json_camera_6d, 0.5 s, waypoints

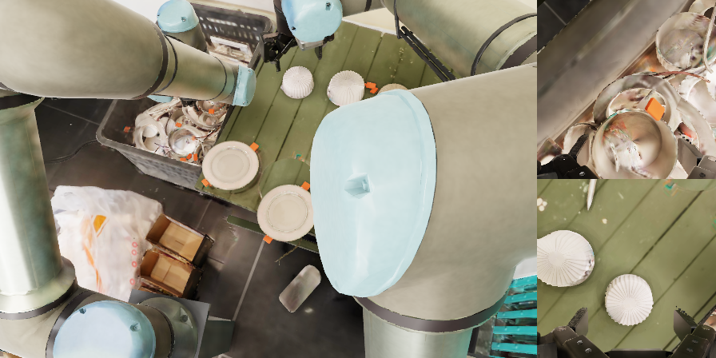R 63 -253 815, 9 36 93, -94 33 -3, 87. L -152 -210 1032, 9 36 93, -90 42 -7, 87. Camera 765, -9 -36 -93
{"right": {"position": [0.063, -0.253, 0.815], "rotation": [0.316, 0.874, -0.369, -0.944, 0.328, -0.032], "gripper": 0.087}, "left": {"position": [-0.152, -0.210, 1.032], "rotation": [0.418, 0.831, -0.367, -0.904, 0.422, -0.074], "gripper": 0.087}}

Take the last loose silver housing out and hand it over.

{"right": {"position": [0.063, -0.254, 0.813], "rotation": [0.317, 0.875, -0.366, -0.944, 0.328, -0.032], "gripper": 0.088}, "left": {"position": [-0.152, -0.209, 1.034], "rotation": [0.418, 0.831, -0.367, -0.904, 0.421, -0.074], "gripper": 0.088}}
